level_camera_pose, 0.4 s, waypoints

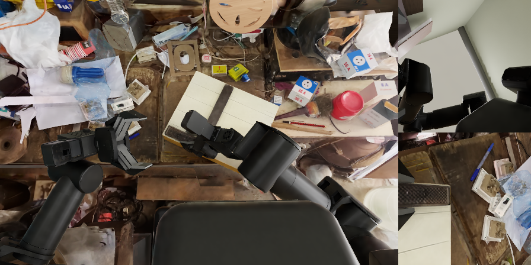R -33 724 191, -61 74 28, 42 0 91, 32. L -106 503 123, 91 -40 -10, 8 42 -90, 96. Camera 792, 0 96 28, 100 0 0
R492681298439574528542500591032 L473626281591460490508542410096

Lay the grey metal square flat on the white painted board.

R492682298440574529543500590054 L473626281591461490508542410095
